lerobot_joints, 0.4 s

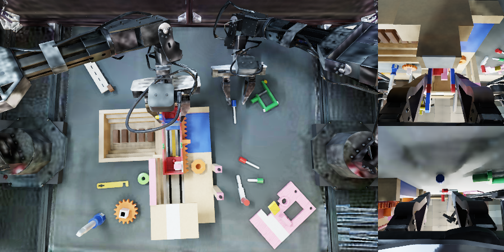R joints -47 42 -4 36 101 -148, 165 -142 44, -87 -4 -50, 4 -100 1, 36. L joints 30 27 -8 -39 93 121, 87 47 144, -70 -4 -72, 6 -100 -1, 44. Camera 0 1 699, 12 0 -99, 1 -100 0
{"right_j1.pos": -46.6, "right_j2.pos": 42.1, "right_j3.pos": -4.2, "right_j4.pos": 36.0, "right_j5.pos": 101.4, "right_j6.pos": -147.7, "right_grip.pos": 59, "left_j1.pos": 30.4, "left_j2.pos": 27.1, "left_j3.pos": -8.3, "left_j4.pos": -39.2, "left_j5.pos": 92.9, "left_j6.pos": 120.6, "left_grip.pos": 72}

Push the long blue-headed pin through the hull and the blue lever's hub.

{"right_j1.pos": -46.6, "right_j2.pos": 42.1, "right_j3.pos": -4.2, "right_j4.pos": 36.0, "right_j5.pos": 101.4, "right_j6.pos": -147.7, "right_grip.pos": 59, "left_j1.pos": 30.6, "left_j2.pos": 27.6, "left_j3.pos": -7.9, "left_j4.pos": -39.2, "left_j5.pos": 92.1, "left_j6.pos": 121.1, "left_grip.pos": 0}
